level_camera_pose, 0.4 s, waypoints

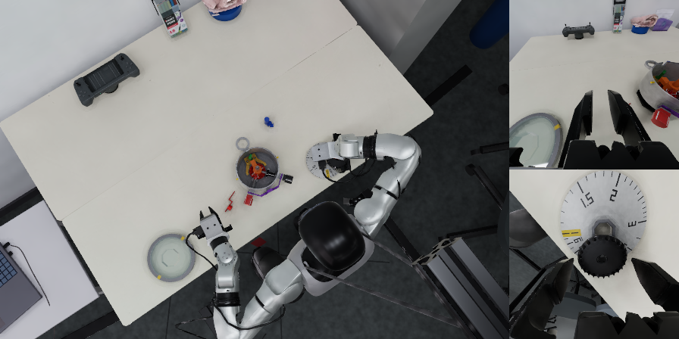R 252 1404 322, 0 100 0, -10 0 99, 81. L -148 1304 136, -38 42 82, 91 0 42, 20. Camera 1440, -1 98 20, 100 1 0
R563851330500600500490500599081 L463826284462542582591500542020

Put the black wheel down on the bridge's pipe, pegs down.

R563854330500600499490501600062
